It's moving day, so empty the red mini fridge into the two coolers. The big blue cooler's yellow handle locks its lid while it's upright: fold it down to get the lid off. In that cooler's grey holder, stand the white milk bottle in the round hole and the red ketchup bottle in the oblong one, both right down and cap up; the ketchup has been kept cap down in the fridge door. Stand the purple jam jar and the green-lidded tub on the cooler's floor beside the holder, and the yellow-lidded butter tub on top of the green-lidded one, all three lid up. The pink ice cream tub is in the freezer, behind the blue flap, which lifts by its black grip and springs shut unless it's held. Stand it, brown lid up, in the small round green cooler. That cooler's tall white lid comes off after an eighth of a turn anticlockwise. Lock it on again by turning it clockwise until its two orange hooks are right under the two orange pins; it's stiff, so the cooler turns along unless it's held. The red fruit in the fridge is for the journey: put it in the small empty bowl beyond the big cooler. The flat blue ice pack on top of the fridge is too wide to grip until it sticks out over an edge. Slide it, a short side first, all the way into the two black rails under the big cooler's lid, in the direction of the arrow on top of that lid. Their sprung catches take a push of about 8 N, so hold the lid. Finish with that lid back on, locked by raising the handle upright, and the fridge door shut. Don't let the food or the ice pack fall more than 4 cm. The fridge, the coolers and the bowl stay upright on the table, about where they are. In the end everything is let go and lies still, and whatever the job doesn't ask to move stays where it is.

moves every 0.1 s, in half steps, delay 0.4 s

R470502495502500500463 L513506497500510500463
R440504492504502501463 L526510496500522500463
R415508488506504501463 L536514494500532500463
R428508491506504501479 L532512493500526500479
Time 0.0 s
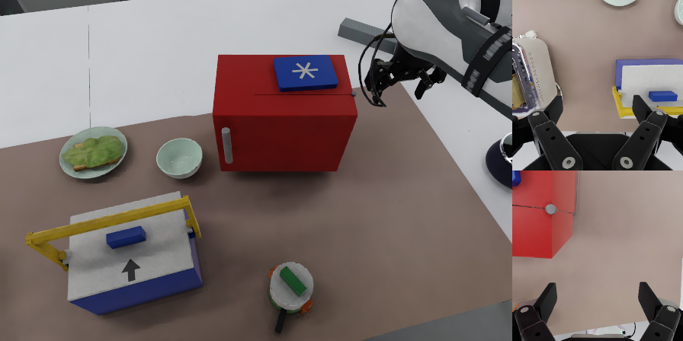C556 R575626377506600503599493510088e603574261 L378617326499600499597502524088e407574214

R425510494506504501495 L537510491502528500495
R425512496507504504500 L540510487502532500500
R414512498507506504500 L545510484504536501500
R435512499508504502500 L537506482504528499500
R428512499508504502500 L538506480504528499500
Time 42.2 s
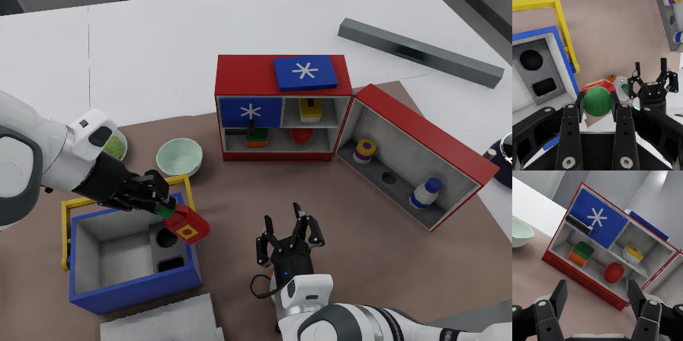C556 R517660331491510599584448513069e604571236 L458639319549587507587451498037e414572197

R600502514501536521500 L488512507504500507490
R588500511502532519500 L489508510504500507490
R592500512502534519500 L492506506503500505490
R600502514501536521500 L497504503
R588498511502532519500
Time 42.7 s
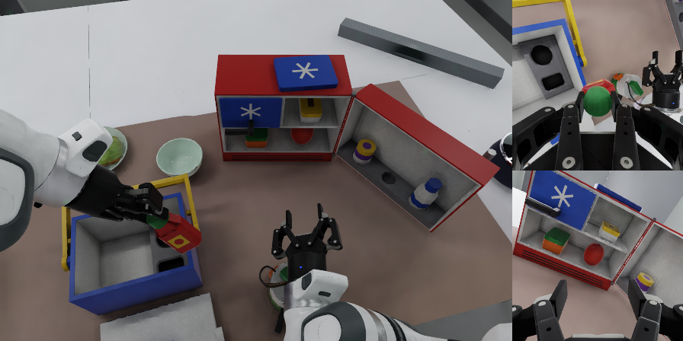C556 R530662334510513599591459496069e605571236 L456639316546588509589454497037e414572190

R592500510502534519500
R600502510501536521500
R587500507502532517500
R593502508502534517500
R599502506502538519500
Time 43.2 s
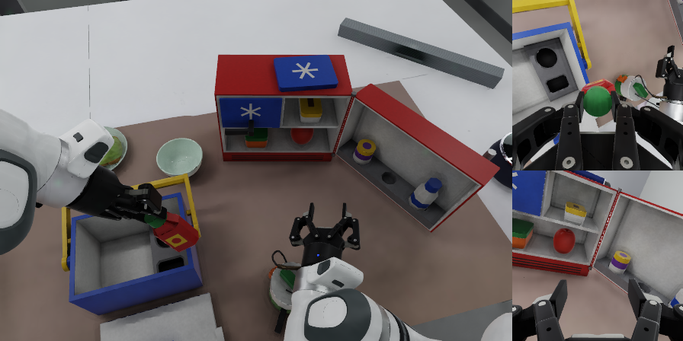C556 R544664337528518594593469479069e605571236 L455640317544589510590456497037e414572190

R587502505502532517500
R591502506502534517500
R598504505500538518500
R586502502501532515500
R590502503500534516500
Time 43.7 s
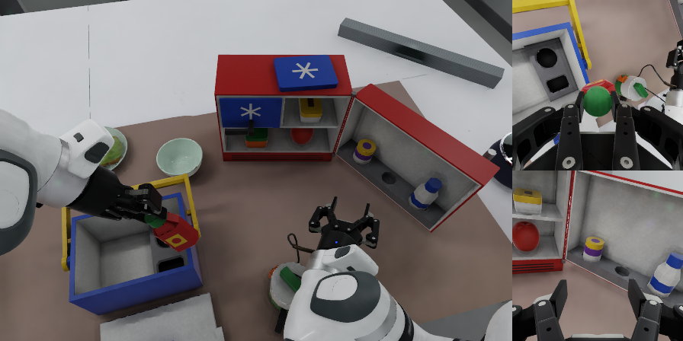C556 R559666340544524586589480460069e607571236 L455640317544589510590456497037e414572190

R594504504500538518500
R582504501500532516500
R583506504500534516500
R578508502500532516500
R573508503500532516500
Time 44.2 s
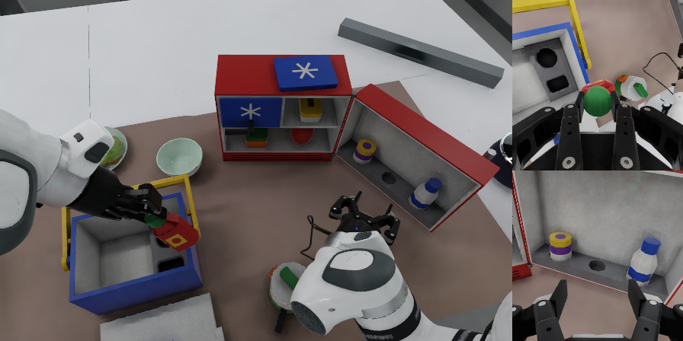C556 R574668342558531575581488442069e608571236 L455640317544589510590456497037e414572190

R553504503501522513500
R543504500499520512500
R540504497500518510500
R538502497500518510500
R535502498500516508500
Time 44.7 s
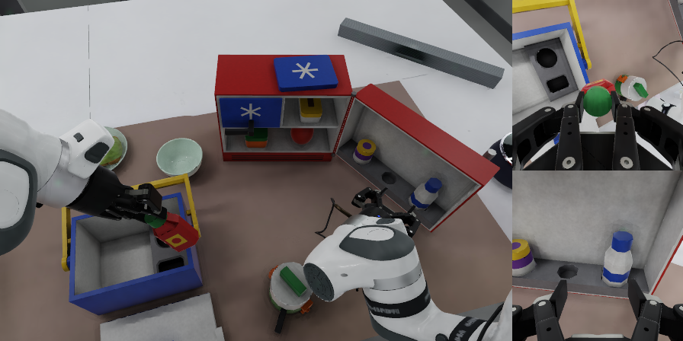C556 R588670344568537563569495428069e610571236 L455640317544589510590456497037e414572190

R532502497500514508500
R528502496501512506500
R528502496501512506500
R526500496501512506500
R526500496501512506500
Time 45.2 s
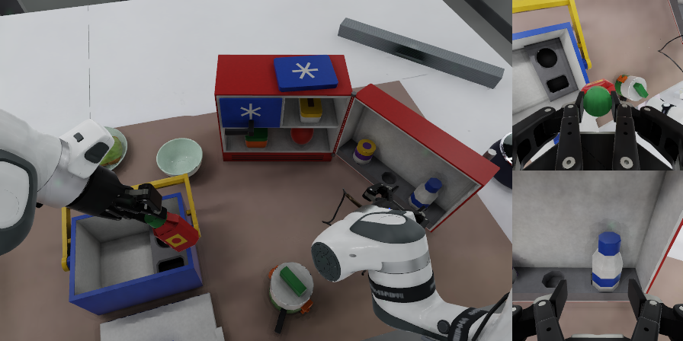C556 R593671344571541556563497422069e610571237 L455640317544589510590456497037e414572190

R519498496501510504500
R514498495501506502500
R510498494
R508500494
R508500494
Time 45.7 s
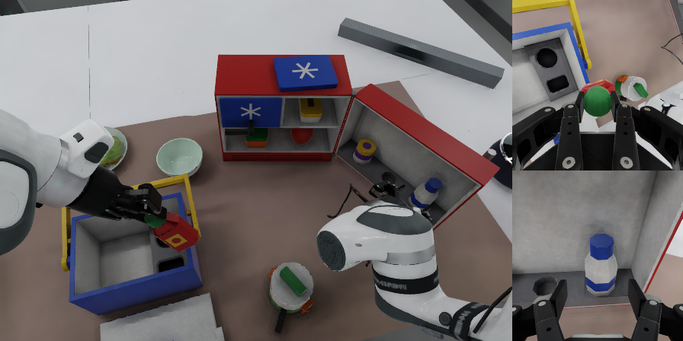C556 R597672345573544553559499419069e611571237 L455640317544589510590456497037e414572190

R508500494
R508500494
R506498493
R503498495
R503498495
R501498494
R501500496
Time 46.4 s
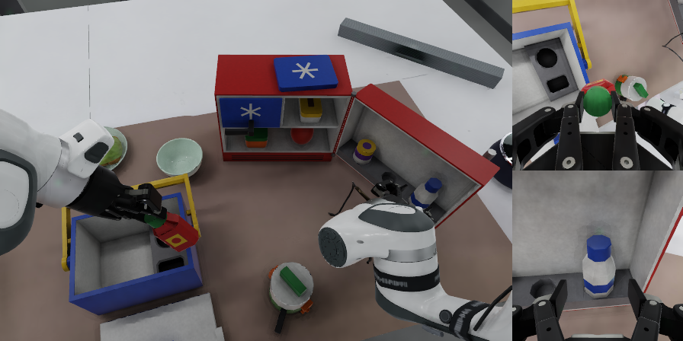C556 R598672345573544552558500418069e611571237 L455640317544589510590456497037e414572190

R501500496
R503500497
hold
hold
hold
hold
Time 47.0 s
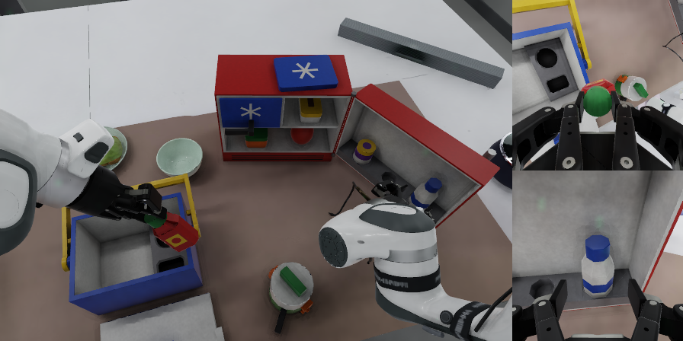C556 R597672344573544552558500418069e611571236 L455640317544589510590456497037e414572190

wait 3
R520510511500504502500 L496500499500500516490
R538522522497506503500 L493500496498502533490
R549534535497506503500 L493498494497502545490
R551548545 L495494495496502549490
R547556553 L494498499496502550490
R542564555 L490504500496502550490
